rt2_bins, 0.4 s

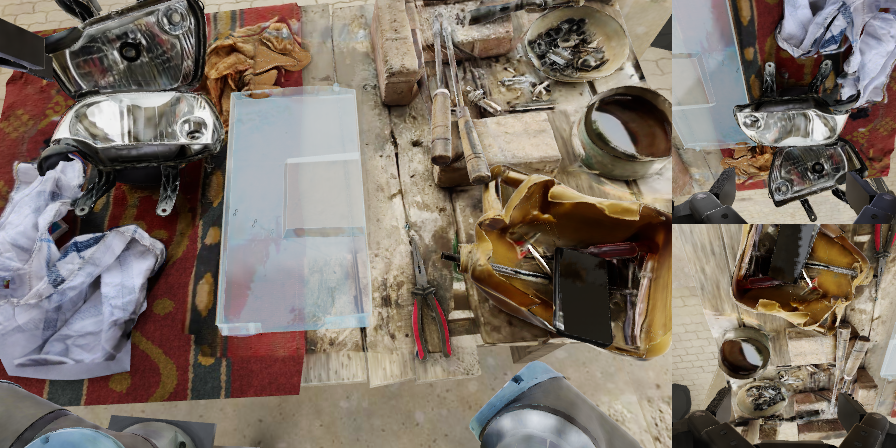R 367 -340 405, 46 1 -89, -1 100 1, 88. L 377 373 415, 46 3 -89, -2 100 2, 88. Camera 60 -1 754, 43 8 -90, 7 -100 -6

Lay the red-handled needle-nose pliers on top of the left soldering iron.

0 93 198 84 124 160 138 24 128 128 128 128 128 128 0
